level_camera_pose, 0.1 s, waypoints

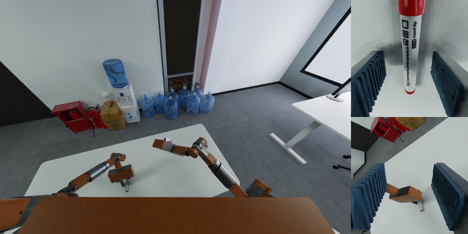R -110 622 377, -65 59 48, 71 70 10, 40. L -396 1005 267, 10 94 -33, 96 0 30, 40. Base. Camera 1025, 0 70 71, 100 0 0
R473656344435559548571570510040 L401751317510594467596500530040 B500500500

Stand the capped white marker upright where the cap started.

R473655344435559548571570510040 L401752317510594467596500530040
